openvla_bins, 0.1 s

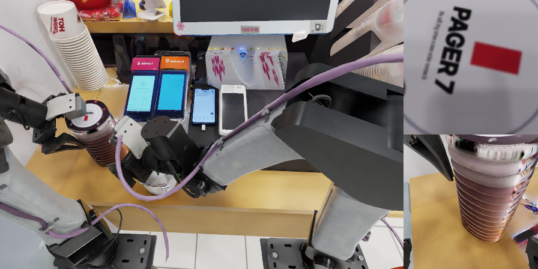R -189 43 517, -85 -7 53, 41 -72 56, 89. L -318 -10 553, 47 32 82, 31 81 -49, 90. Camera 561, -2 -62 -79

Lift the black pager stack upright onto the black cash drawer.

127 127 130 128 127 128 254 128 129 128 130 127 127 226
